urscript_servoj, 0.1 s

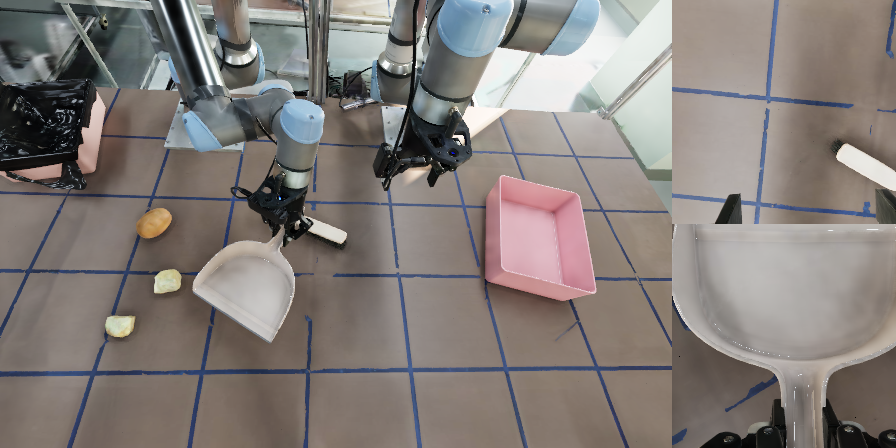R joints 114 -75 110 -138 -107 52, 514 -81 142, 30 -17 -94, -50 -86 -1, 27. L joints -98 -91 -91 -84 92 -15, 494 177 336, 5 2 -100, 14 -99 -1, 88. Camera 860 -6 820, -50 8 -86, 2 100 8
servoj([1.9972, -1.3096, 1.9115, -2.4067, -1.8656, 0.9163]) # right
rq_move(175) # right
servoj([-1.7133, -1.5884, -1.5832, -1.4737, 1.6012, -0.2614]) # left
rq_move(0) # left

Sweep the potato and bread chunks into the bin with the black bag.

servoj([1.7875, -1.4688, 2.1436, -2.5786, -1.7729, 0.5392]) # right
rq_move(255) # right
servoj([-1.8728, -1.6000, -1.6983, -1.3160, 1.6904, -0.6336]) # left
rq_move(23) # left
